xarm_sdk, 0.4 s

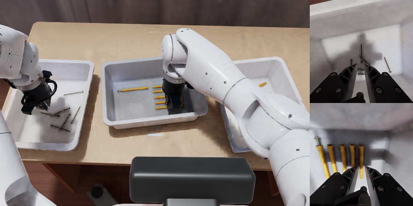R 470 -7 18, -13 11 -98, -98 -14 12, 14. L 432 366 66, 0 0 -100, 97 -23 0, 15. Camera -10 32 835, 51 1 -86, 1 -100 0
right.set_servo_cartesian([470.1, -6.7, 18.1, 173.2, 7.5, -82.8])
right.set_gripper_position(141)
left.set_servo_cartesian([432.2, 366.0, 65.9, -179.9, 0.1, 76.6])
left.set_gripper_position(158)

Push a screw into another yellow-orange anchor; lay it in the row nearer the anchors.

right.set_servo_cartesian([467.3, -13.8, 55.0, 173.7, 7.4, -79.1])
right.set_gripper_position(133)
left.set_servo_cartesian([432.0, 366.0, 65.8, -179.9, 0.1, 76.7])
left.set_gripper_position(170)
